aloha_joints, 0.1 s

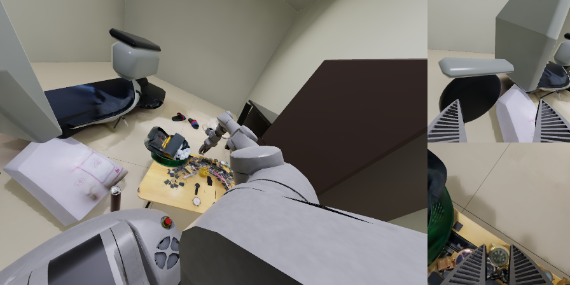R joints -5 -67 -37 -43 24 -65 49, 432 -706 53, 20 -4 -98, -22 -98 0, 35. L joints 122 -17 -12 -166 -19 28 -14, 347 259 234, 94 -3 -34, 9 -94 32, 119. Base. Head -52 45. Camera 38 -29 653, 39 -77 -51, -66 -62 43
[2.128, -0.295, -0.209, -2.894, -0.336, 0.488, -0.241, 0.99, -0.095, -1.175, -0.645, -0.751, 0.426, -1.137, 0.854, 0.29, 0.000, 0.000, 0.000, -0.903, 0.793]

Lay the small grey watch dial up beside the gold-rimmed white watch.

[2.128, -0.295, -0.209, -2.894, -0.336, 0.488, -0.241, 0.99, -0.111, -1.179, -0.622, -0.768, 0.436, -1.139, 0.839, 0.27, 0.000, 0.000, -0.001, -0.902, 0.793]
